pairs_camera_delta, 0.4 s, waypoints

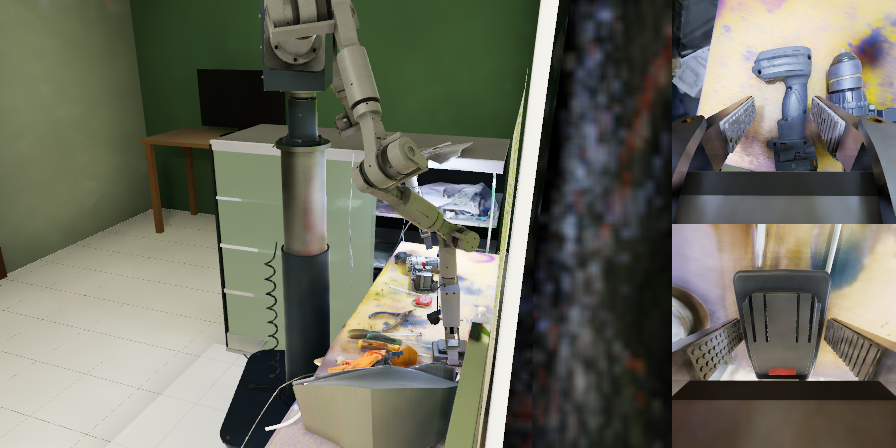R 289 321 1282, 11 93 34, 13 -35 93, 81. L 328 67 1828, 31 91 29, -9 33 -94, 59. Base. Camera 757, 0 -94 -34

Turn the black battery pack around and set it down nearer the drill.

R: position x=+0 y=+0 z=+0 rotation rx=+0.0 ry=+0.0 rz=-0.1 | L: position x=-7 y=+0 z=-15 rotation rx=+0.6 ry=+0.8 rz=-0.1 grip=-1 | base forward=+0 left=+0 turn_left=+0.0
